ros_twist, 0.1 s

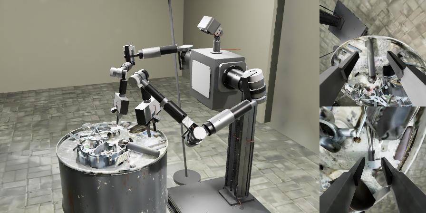R 550 -139 51, 17 1 -99, 3 -100 0, 28. L 477 268 153, -16 -6 -99, 73 66 -16, 51. Camera 953 1677 824, -32 -88 -34, -94 34 0

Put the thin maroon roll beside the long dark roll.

right_twist: {linear: {x: -0.005, y: 0.003, z: -0.037}, angular: {x: 0.01, y: 0.00, z: -0.03}}
right_gripper: {position: 0.028}
left_twist: {linear: {x: 0.000, y: 0.000, z: 0.000}, angular: {x: 0.00, y: 0.00, z: 0.00}}
left_gripper: {position: 0.050}
